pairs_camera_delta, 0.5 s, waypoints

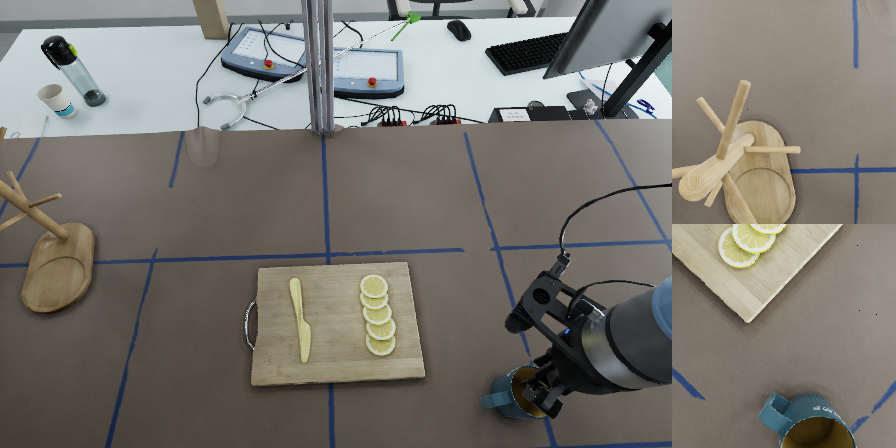R 287 217 522, 0 51 86, 69 -62 37, 40. L -574 -109 573, -3 53 85, 100 0 4, 50. Camera 759, 0 -51 -86

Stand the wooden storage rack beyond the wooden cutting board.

R: position x=+0 y=+0 z=+0 grip=+1 | L: position x=-70 y=-19 z=-25 rotation rx=+0.8 ry=+1.3 rz=-1.7 grip=+1
